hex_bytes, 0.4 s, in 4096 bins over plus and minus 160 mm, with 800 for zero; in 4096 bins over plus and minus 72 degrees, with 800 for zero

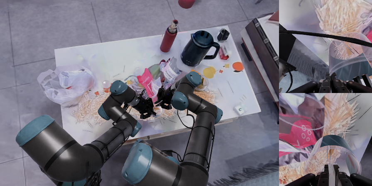R 199 1085 308, -40 90 -15, 35 0 -94, 13. L 174 1088 250, 67 71 -23, 34 -1 94, 4. Camera 1236, 8 94 32, 100 -9 0

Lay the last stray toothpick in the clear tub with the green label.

B5A92950678D95D692DBC800800800800800800FF4
